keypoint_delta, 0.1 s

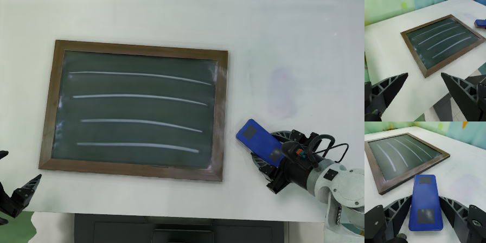R 184 935 125, -52 71 47, 67 0 75, 57. L -320 848 73, 33 82 47, 82 0 -57, 79. Camera 960, 0 98 19, 100 0 0

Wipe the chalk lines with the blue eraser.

R501503501527500530473500470 L500500500504500497496500502
